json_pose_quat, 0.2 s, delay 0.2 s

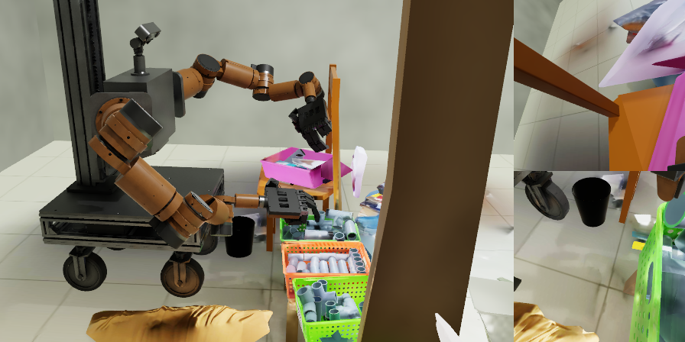R 499 -52 145, -13 58 -80, -89 29 36, 119, tips -95 -57 161, -155 -182 142, -131 -204 139, -37 -90 42, -19 -109 35. L 600 297 331, 29 46 -84, 63 -75 -19, 57, tips -96 73 150, -108 132 156, -83 149 151, -37 90 43, -18 109 35. Camera 568 -1835 973, -10 93 -34, 99 11 0
{"right": {"position": [0.499, -0.052, 0.145], "rotation": [0.109, -0.518, 0.796, 0.294], "gripper": 0.119, "thumb": [-0.095, -0.057, 0.161], "index": [-0.155, -0.182, 0.142], "middle": [-0.131, -0.204, 0.139], "ring": [-0.037, -0.090, 0.042], "little": [-0.019, -0.109, 0.035]}, "left": {"position": [0.600, 0.297, 0.331], "rotation": [0.177, -0.910, -0.304, -0.220], "gripper": 0.057, "thumb": [-0.096, 0.073, 0.150], "index": [-0.108, 0.132, 0.156], "middle": [-0.083, 0.149, 0.151], "ring": [-0.037, 0.090, 0.043], "little": [-0.018, 0.109, 0.035]}}

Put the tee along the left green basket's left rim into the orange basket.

{"right": {"rotation": [0.109, -0.519, 0.796, 0.293], "index": [-0.154, -0.182, 0.142], "middle": [-0.131, -0.204, 0.140], "ring": [-0.037, -0.091, 0.042]}, "left": {"position": [0.600, 0.297, 0.335], "rotation": [0.177, -0.909, -0.304, -0.221], "gripper": 0.056, "middle": [-0.083, 0.148, 0.151]}}
